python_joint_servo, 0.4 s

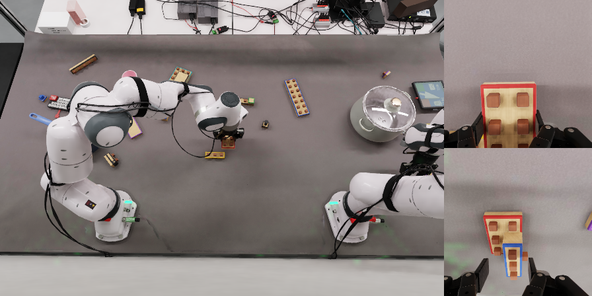R joints -15 -12 -37 -161 -38 125 -22, 110 -789 91, -50 -1 -87, 4 -100 0, 54. L joints -30 32 -29 -113 21 138 -72, 313 11 54, -4 0 -100, 0 -100 0, 64. Camera -154 26 1214, 34 1 -94, 1 -100 -1
right.servo_j([-0.269, -0.211, -0.651, -2.805, -0.668, 2.175, -0.388])
right.gripper.move(0.054)
left.servo_j([-0.527, 0.566, -0.503, -1.973, 0.370, 2.413, -1.248])
left.gripper.move(0.064)

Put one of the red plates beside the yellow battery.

right.gripper.move(0.053)
left.servo_j([-0.574, 0.599, -0.475, -1.956, 0.405, 2.432, -1.298])
left.gripper.move(0.023)
